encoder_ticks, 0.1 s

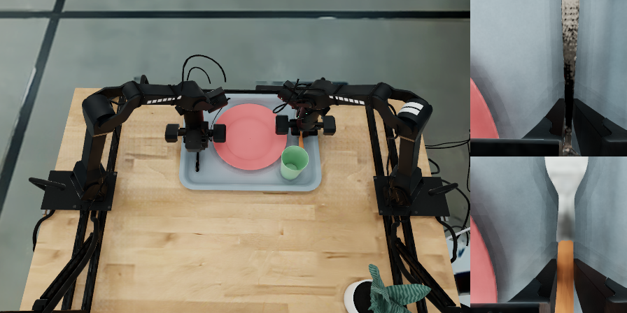R joints -37 114 71 -47 -1 52, 210 -184 23, 0 0 -100, 1 -100 0, 12. L joints 35 118 78 -56 11 124, 164 156 24, -21 -1 -98, -1 100 -1, 5. Camera -318 30 1043, 40 0 -92, 2 -100 0
1623,3342,2859,1509,2038,2636,12,2441,3390,2934,1411,2171,3454,5

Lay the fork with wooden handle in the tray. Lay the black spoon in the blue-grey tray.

1624,3347,2857,1518,2038,2637,0,2443,3394,2933,1415,2172,3455,0
